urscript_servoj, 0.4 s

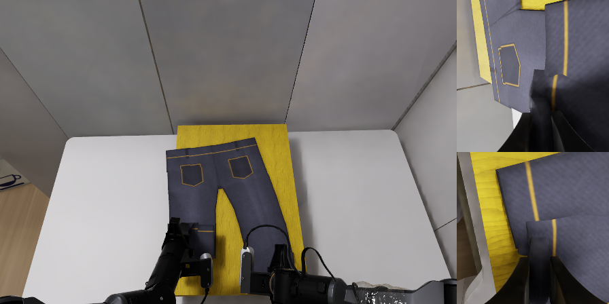R joints 69 85 -42 -21 51 -4, 133 -105 110, 23 -4 -97, 97 -6 24, 12. L joints -66 82 -24 96 45 -49, 250 118 158, 83 -16 -53, -53 4 -85, 12. Camera -12 15 941, 53 -1 -85, -2 -100 0
servoj([1.2121, 1.4906, -0.7364, -0.3605, 0.8924, -0.0674]) # right
rq_move(225) # right
servoj([-1.1604, 1.4365, -0.4177, 1.6684, 0.7937, -0.8595]) # left
rq_move(226) # left

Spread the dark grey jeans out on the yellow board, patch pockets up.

rq_move(255) # right
servoj([-1.1521, 1.4429, -0.4263, 1.6796, 0.8038, -0.8681]) # left
rq_move(255) # left
